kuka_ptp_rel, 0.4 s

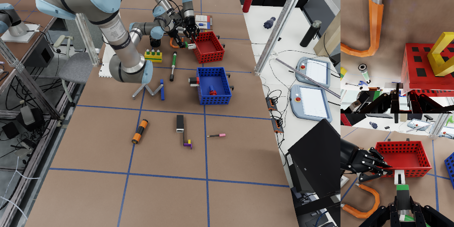R joints 14 -33 76 -75 70 62, 431 138 102, 51 14 -85, 29 -96 1, 35. L joints -41 -115 -64 -188 -117 -196, 520 215 82, 23 -75 -62, 96 29 -1, 21. Camera 416 -1124 1014, -3 58 -82, 100 6 1

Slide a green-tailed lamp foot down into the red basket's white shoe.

R: PTP_REL {A1 -0.37, A2 1.32, A3 -2.86, A4 1.75, A5 -2.90, A6 0.42}
R: GRIP(0.0)
L: PTP_REL {A1 0.02, A2 -0.08, A3 0.07, A4 -0.04, A5 0.03, A6 0.02}
L: GRIP(20.3)
